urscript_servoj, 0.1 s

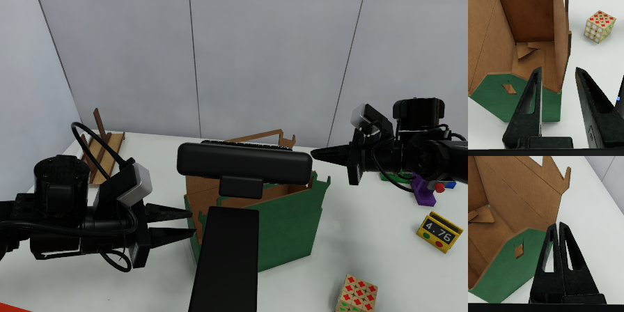R joints 8 97 -67 4 61 -39, 342 -144 208, 29 91 -29, 96 -26 13, 0. L joints -64 61 -36 -8 2 5, 140 84 207, 44 -83 -34, -89 -46 -5, 29. Camera -154 -37 593, 77 10 -63, 13 -99 0
servoj([0.1422, 1.6856, -1.1613, 0.0624, 1.0584, -0.6882]) # right
rq_move(255) # right
servoj([-1.1184, 1.0579, -0.6340, -0.1334, 0.0361, 0.0954]) # left
rq_move(177) # left

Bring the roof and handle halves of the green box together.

servoj([0.1508, 1.6758, -1.1594, 0.0543, 1.0516, -0.6514]) # right
servoj([-1.1434, 1.0658, -0.6492, -0.1366, 0.0559, 0.0519]) # left
rq_move(174) # left
